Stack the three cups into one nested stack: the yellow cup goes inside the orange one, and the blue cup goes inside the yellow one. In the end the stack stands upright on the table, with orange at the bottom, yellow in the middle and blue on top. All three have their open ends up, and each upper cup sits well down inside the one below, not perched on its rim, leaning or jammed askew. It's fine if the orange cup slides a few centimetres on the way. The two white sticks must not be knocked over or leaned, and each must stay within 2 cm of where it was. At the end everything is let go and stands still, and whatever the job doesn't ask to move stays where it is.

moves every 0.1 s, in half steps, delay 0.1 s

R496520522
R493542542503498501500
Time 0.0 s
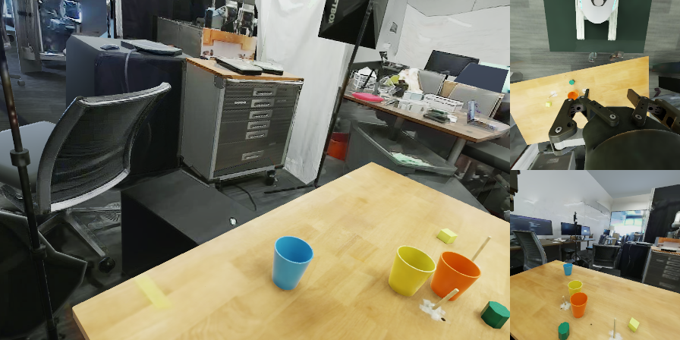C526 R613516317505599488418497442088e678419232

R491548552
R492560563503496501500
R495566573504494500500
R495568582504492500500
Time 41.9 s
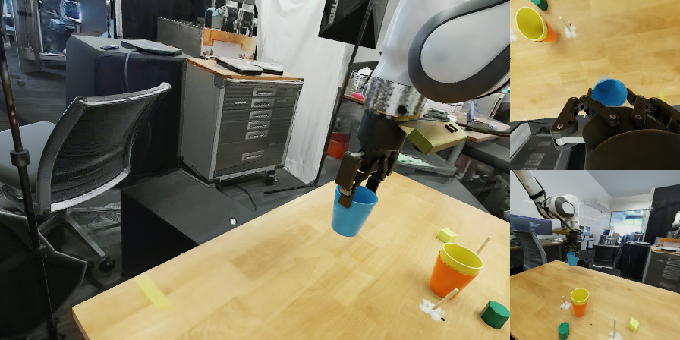C526 R564568371502600501420502440078e628440293

R593470478498516505490
R602472478498518505490
R585472478498516505490
R588470479498514505490
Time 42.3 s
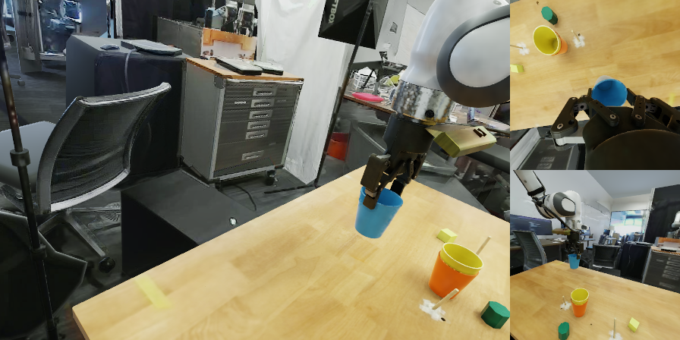C526 R576567372503600501416503446078e632436292

R590472478498514505490
R597472478498516505490
R583472477498512505490
R584472479498512505490
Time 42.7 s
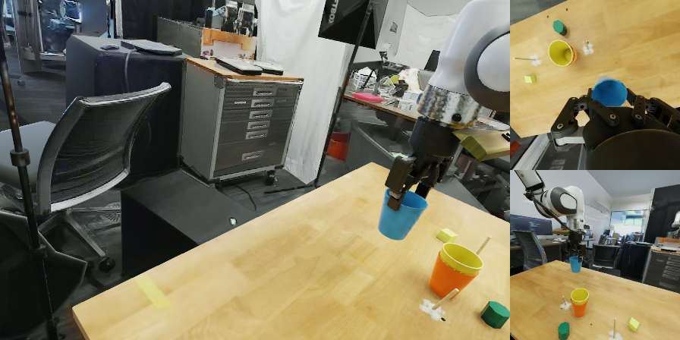C526 R590567373503600501412503453078e638433290

R586472479497512508490
R596474481497514508490
R582474480499510507490
R584476479498512505490
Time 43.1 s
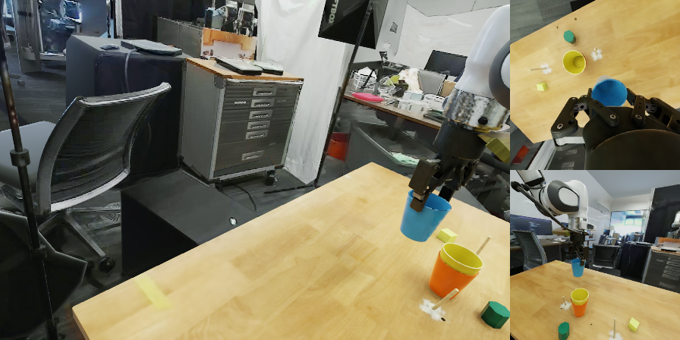C526 R601567375503600500409503458078e641431290

R584478479498512505490
R586478479499512507490
R576478481499510507490
R566486479499510507490
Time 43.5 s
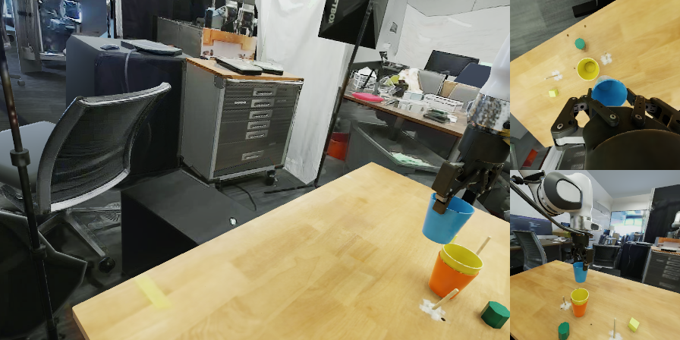C526 R613567376503600500407503463078e645429289

R551494477499508507490
R540498477499508507490
R534498478499506507490
R527496479499506507490
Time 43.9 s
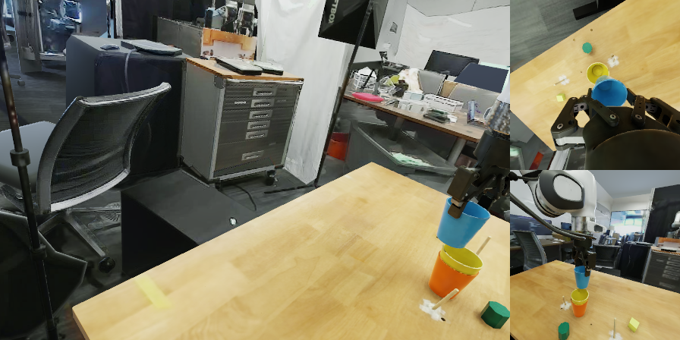C526 R621569375503600500406503467078e647429289

R524496481499506507490
R522496482501504506490
R521496484501504506490
R521496484500504504490
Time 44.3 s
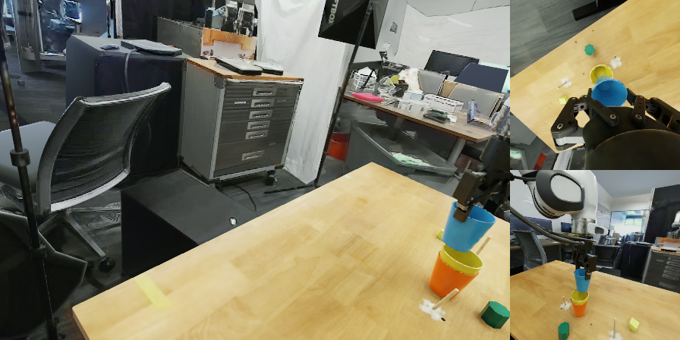C526 R624571375503600500405503469078e648429290

R519496485498504505490
R515494485498504505490
R509492486498502505490
R506492486
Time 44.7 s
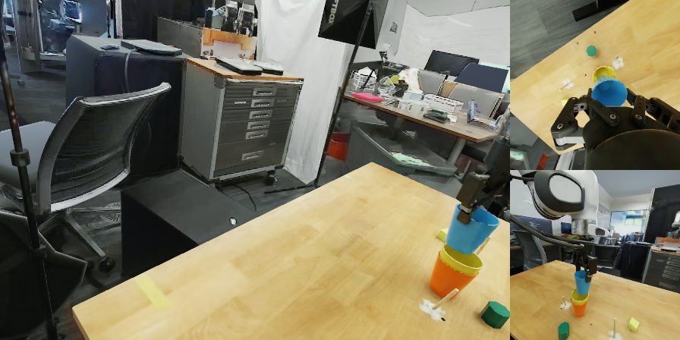C526 R626571375503600500405503470078e648429290

R503490485
R503490485
R503490485
R504488486
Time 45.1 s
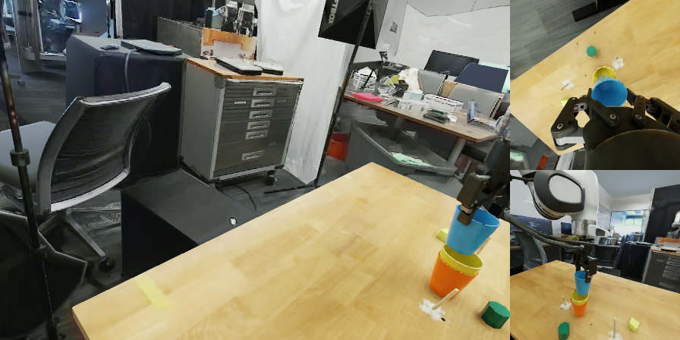C526 R626572375502600499405501470078e648429290

R503488489
R502486490
R499488494
R500492496
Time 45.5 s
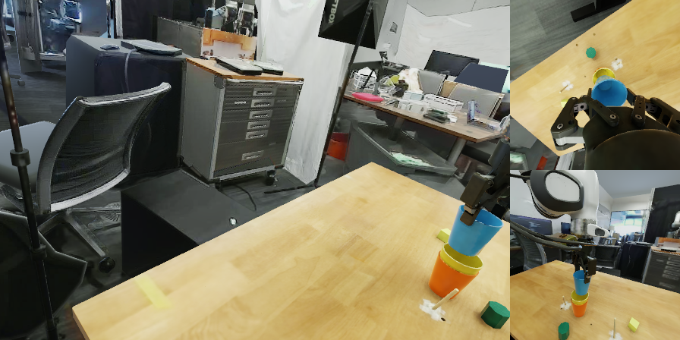C526 R626570374500600499404500470078e649428289

hold
hold
R498504501
R499504503
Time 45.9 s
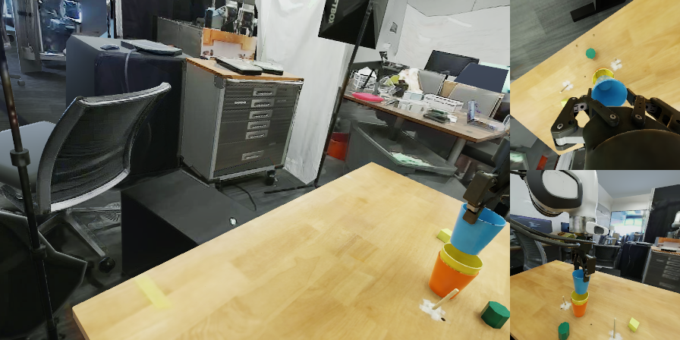C526 R626570373500600499404500470078e649428288

R499504503
R499504503
R499504503
R499504503
R499504503
R499504503
R499504503
R499504503
R499502503
R497500504
R498500505
R498500505
R499506498
R501512493
R501538493
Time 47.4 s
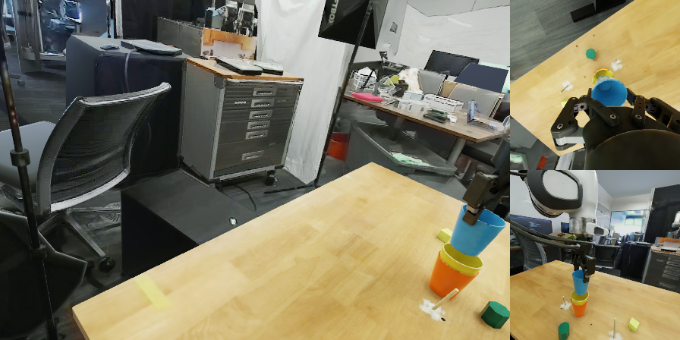C526 R626571373500600499404500470078e648429289

R501558493
R501558493
R501560493
R501552493
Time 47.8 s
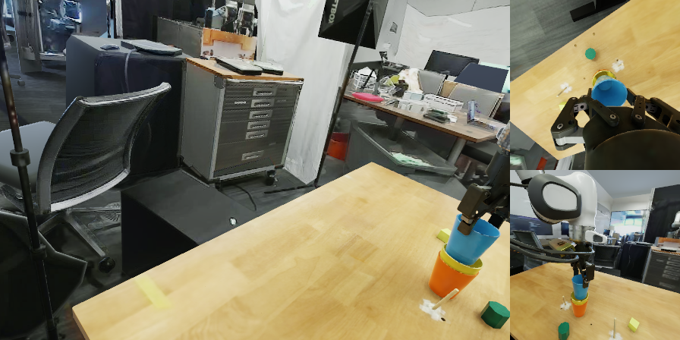C526 R626579372501600499404501470078e647431293

R502544495
R501536497
R499530498
R500524500
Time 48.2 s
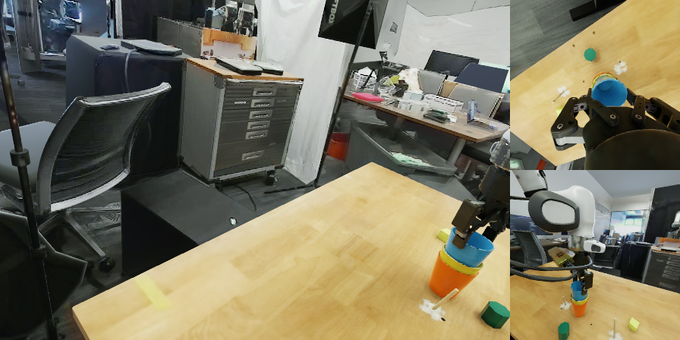C526 R627585371501600499404501470078e645434296

R498520501
R498520501
R498520501
R498518501
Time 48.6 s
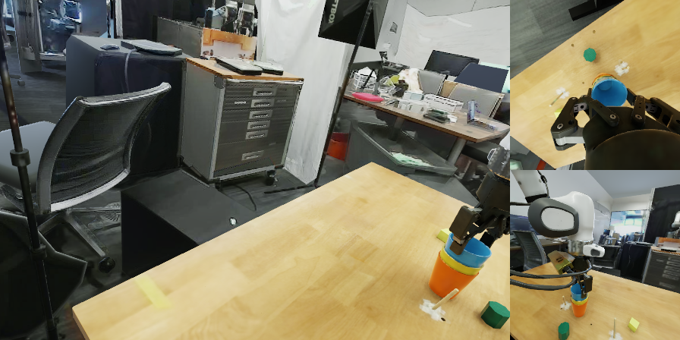C526 R627587371501600499404501470078e644435298

R498512501
R498508501
R496502502
hold
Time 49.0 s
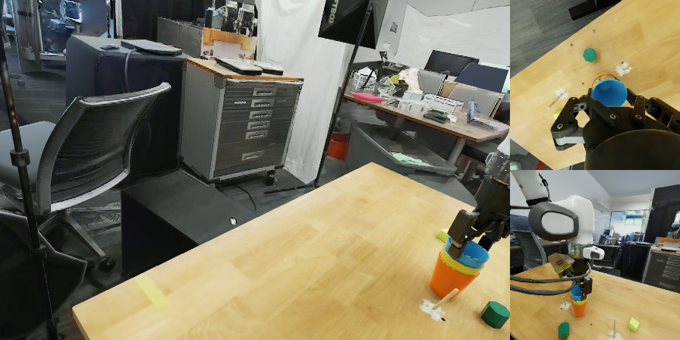C526 R627589371501600499404501470078e644436299

R496500502501500502514
R498500501501500502510
R498500501501500502510
R500500500501500502505
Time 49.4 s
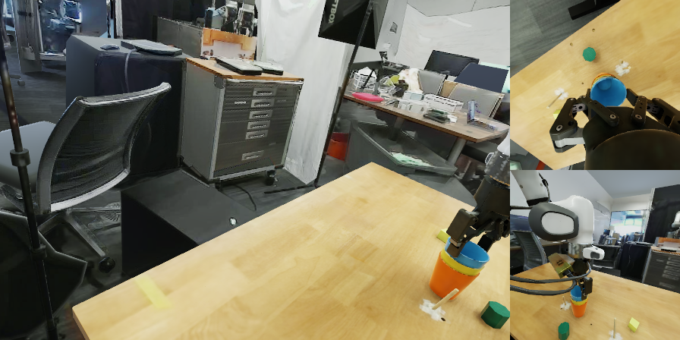C526 R626589372500600500404500470088e644436299

hold
hold
hold
hold
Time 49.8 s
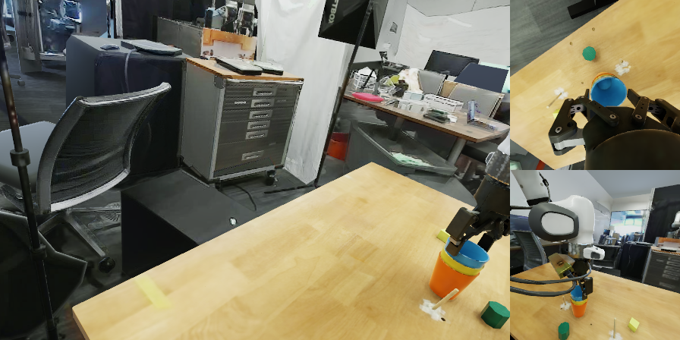C526 R626588372500600500404500471088e646434297

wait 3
R501452497
R501402497
R502356495
R505322488
R508356480
R509406475497502495500
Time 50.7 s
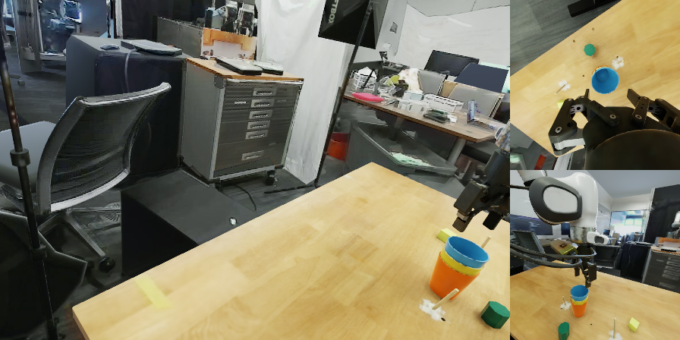C526 R625570375497600501405498469088e649429291

R511458469496504493500
R512490471495504491500
R512500476495504491500
R510498481496504493500
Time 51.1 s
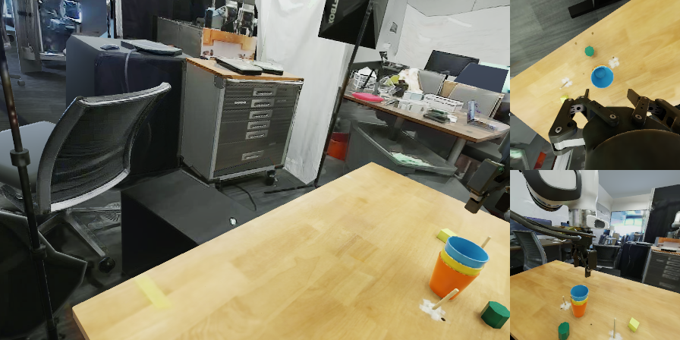C526 R626565373498600501405498469088e651426285

R507494487497504495500
R505492493
R503490496
R502492499
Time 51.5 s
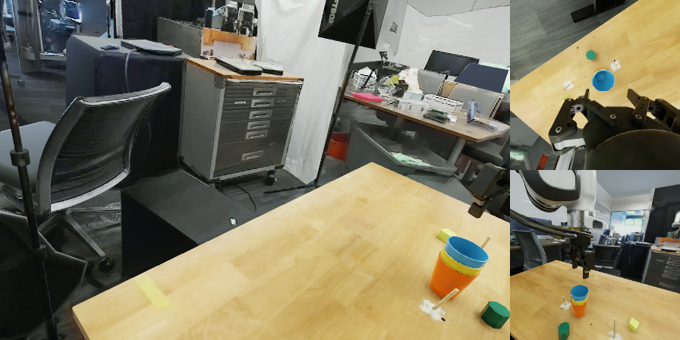C526 R627565372500600500404500471088e651425284

R500494500
hold
hold
hold
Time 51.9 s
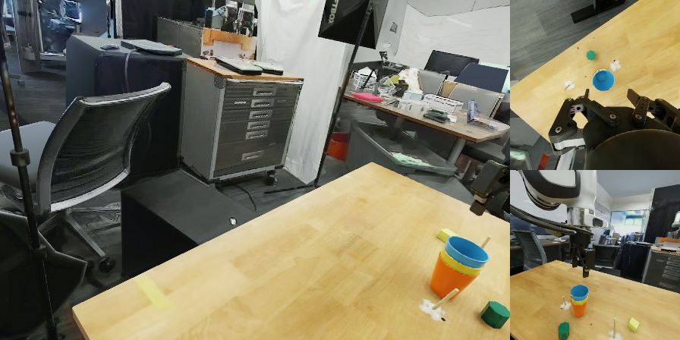C526 R627564372500600500404500471088e651425284

hold
hold
hold
hold
